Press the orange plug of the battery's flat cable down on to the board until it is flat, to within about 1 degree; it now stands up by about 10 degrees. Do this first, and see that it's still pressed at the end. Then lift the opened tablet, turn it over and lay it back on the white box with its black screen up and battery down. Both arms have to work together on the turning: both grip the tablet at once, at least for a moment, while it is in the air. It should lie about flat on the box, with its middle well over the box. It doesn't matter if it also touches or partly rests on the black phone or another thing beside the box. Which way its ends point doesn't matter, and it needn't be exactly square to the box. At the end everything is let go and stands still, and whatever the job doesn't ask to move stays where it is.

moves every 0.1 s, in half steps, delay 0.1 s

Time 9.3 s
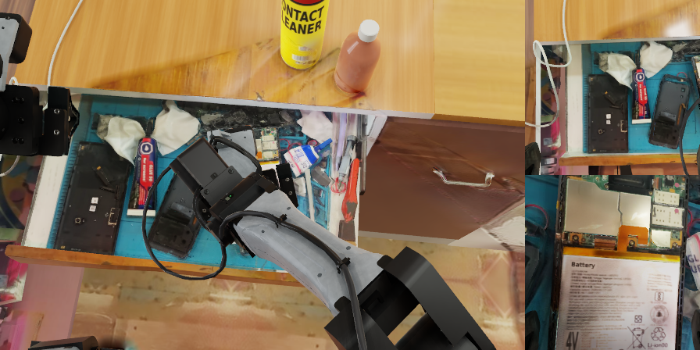C571 R492697312508588546597482517097 L431632313505589546600499491098

R507468493513506496500
R507468495512506498500
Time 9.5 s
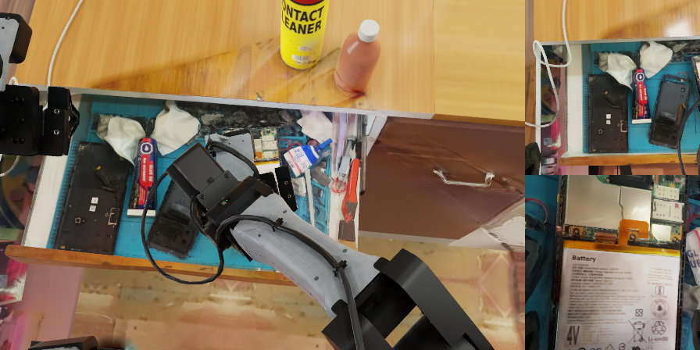C571 R492698311510588546597480517097 L431632313505589546600499491098

R504464499512506499500
R500462502512504499500
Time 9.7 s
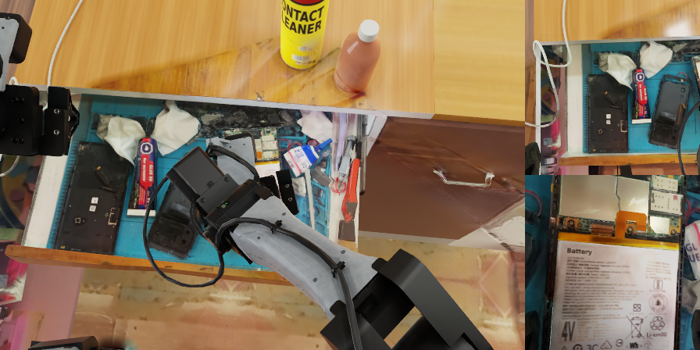C571 R493698310511588546596479516097 L431632313505589546600499491098

R497458506512504501500
R497460506512504501500
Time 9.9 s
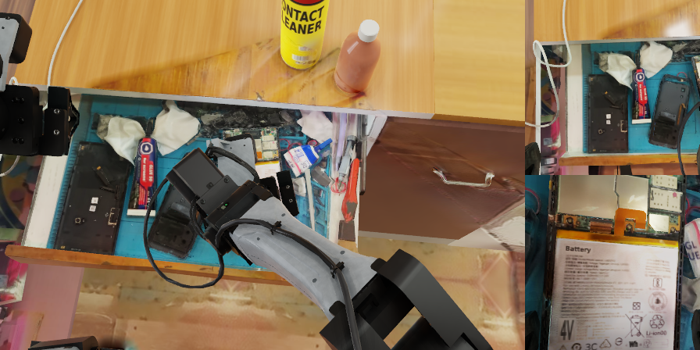C571 R493698310512588546596479516097 L431632313505589546600499491098

R497460506512504501500
R497460506512504501500
R498460504510504501500
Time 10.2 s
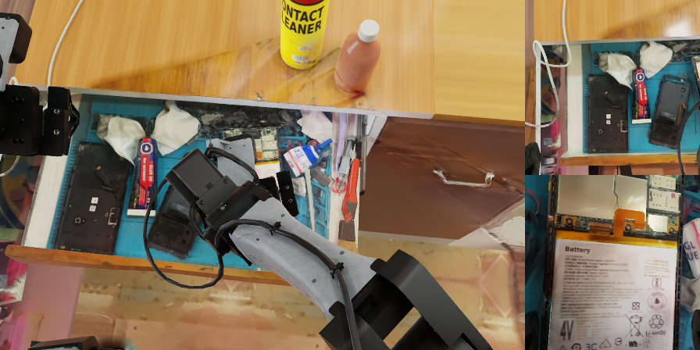C571 R493698310512587547596478515097 L431632313505589546600499491098

R497466506508502503500
R499478506506502503500
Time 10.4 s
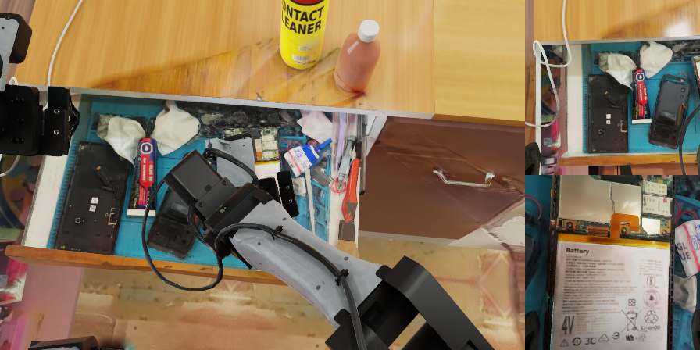C571 R493695310513586549596478514097 L431632313505589546600499491098

R497490506
hold
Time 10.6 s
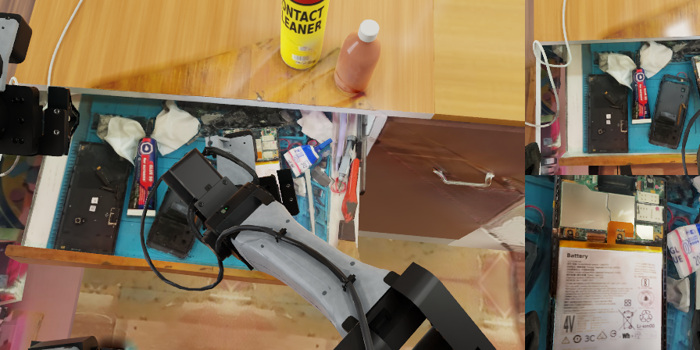C571 R493694310512585551597478513097 L431632313505589546600499491098

hold
hold
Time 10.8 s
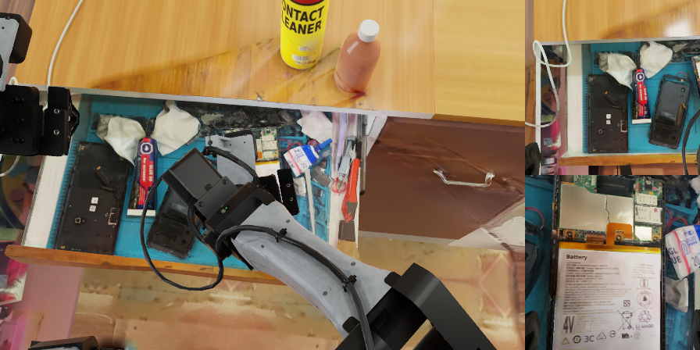C571 R493693311512585551597478513097 L431632313505589546600499491098

hold
hold
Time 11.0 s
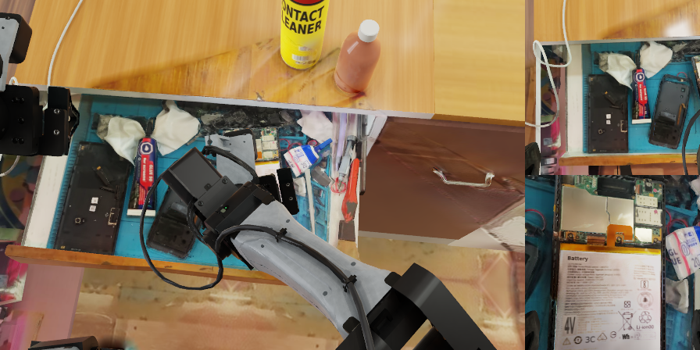C571 R493693311512585551597479513097 L431632313505589546600499491098

R498516504500504500500
R497528508500508500500
R497538508500508500500
R497544506498506500500
